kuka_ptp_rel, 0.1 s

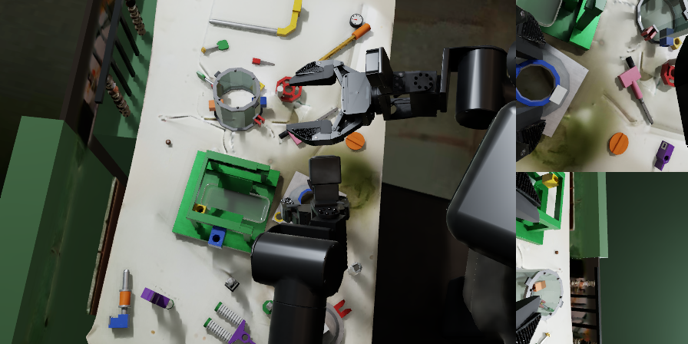R joints 46 -10 -6 -149 -12 25 5, 364 -214 184, 93 19 -31, 18 -98 -4, 82. L joints -49 28 -75 -120 79 69 32, 269 -83 58, 15 -47 -87, -95 -31 0, 52. Camera 304 198 1105, 8 -29 -96, -97 -26 0

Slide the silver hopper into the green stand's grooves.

R: PTP_REL {A1 0.82, A2 -2.70, A3 0.00, A4 -0.03, A5 -3.02, A6 -1.00, A7 -2.45}
R: GRIP(76.1)
L: PTP_REL {A1 -0.34, A2 0.19, A3 0.80, A4 -0.52, A5 1.16, A6 0.52, A7 0.73}
L: GRIP(35.4)
